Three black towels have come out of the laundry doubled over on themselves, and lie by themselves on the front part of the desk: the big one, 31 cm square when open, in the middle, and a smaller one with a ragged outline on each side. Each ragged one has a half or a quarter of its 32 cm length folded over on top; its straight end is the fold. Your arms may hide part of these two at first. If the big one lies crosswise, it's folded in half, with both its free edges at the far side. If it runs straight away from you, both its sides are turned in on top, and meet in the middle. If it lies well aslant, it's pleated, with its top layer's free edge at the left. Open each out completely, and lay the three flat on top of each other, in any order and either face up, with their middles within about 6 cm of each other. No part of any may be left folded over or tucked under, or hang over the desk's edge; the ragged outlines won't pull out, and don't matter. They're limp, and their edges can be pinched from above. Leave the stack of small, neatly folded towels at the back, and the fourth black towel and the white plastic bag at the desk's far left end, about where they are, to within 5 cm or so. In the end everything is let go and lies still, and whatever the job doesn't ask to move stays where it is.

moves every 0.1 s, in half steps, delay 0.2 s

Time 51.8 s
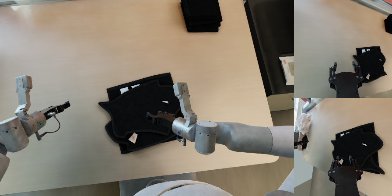C575 R506721291446574541584549522044e622666254 L412720296512585551594474521066e388637190

R578494517500502498505
R555496511
R553494511500502500505
R563492510500500502505
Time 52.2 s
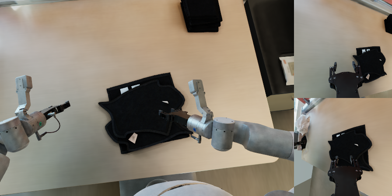C575 R518720293447574541584549522051e631658245 L412720296512585551594474521066e388637190

R578494517
R555496513
R555496513
R565494513
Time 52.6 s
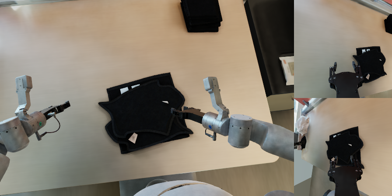C575 R529719295446574540584550522056e637650236 L412720296512585551594474521066e388637190

R580494517
R557494513
R556494515502504498508
R564492515502502500508
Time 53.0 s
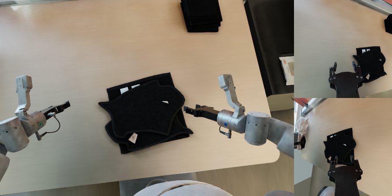C575 R541718296446574540584550521056e640642227 L412720296512585551594474521066e388637190

R578494517500502498505
R557496513
R554494515
R563492512
